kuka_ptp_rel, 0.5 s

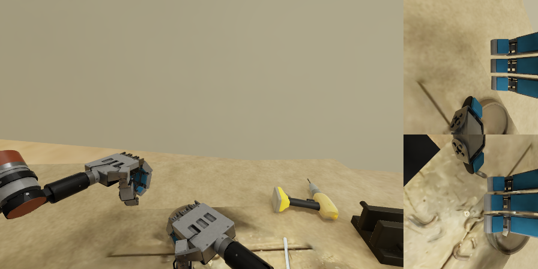R joints 153 -105 4 84 -14 -59 -110, 466 41 55, -1 -5 -100, -99 -12 2, 11, tips -98 -68 134, -90 -98 127, -58 -102 112, -33 -117 107. L joints -159 -58 -35 96 -29 -39 143, 636 214 129, 0 1 -100, 100 4 0, 29, tips -101 67 135, -96 110 132, -68 123 129, -39 134 121. Torso joints 513. Base. Camera 113 0 545, 94 0 -35, 0 -100 0

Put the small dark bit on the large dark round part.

R: PTP_REL {A1 7.18, A2 -2.22, A3 4.01, A4 -15.67, A5 3.98, A6 5.57, A7 1.22}
R: GRIP(10.0)
L: GRIP(31.6)
